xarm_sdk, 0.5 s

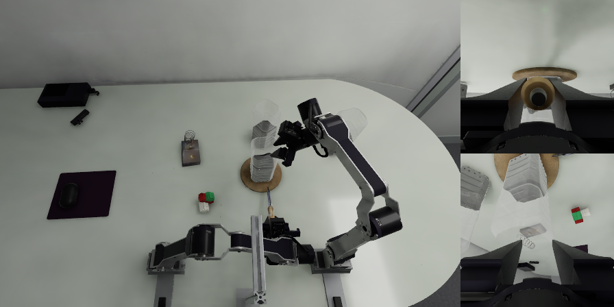R 321 -95 260, 20 56 -80, -94 34 0, 44. L 141 -93 62, 79 1 -61, -1 100 0, 24. Camera -127 41 989, 51 2 -86, 0 -100 -2
right.set_servo_cartesian([320.8, -95.0, 260.2, 179.8, 36.6, -109.7])
right.set_gripper_position(424)
left.set_servo_cartesian([141.4, -93.4, 61.9, -179.6, 52.5, -179.1])
left.set_gripper_position(236)

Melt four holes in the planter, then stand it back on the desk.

right.set_servo_cartesian([317.4, -92.4, 260.6, 180.3, 35.9, -89.0])
right.set_gripper_position(427)
left.set_servo_cartesian([141.4, -93.5, 61.8, -179.6, 52.5, -179.1])
left.set_gripper_position(0)
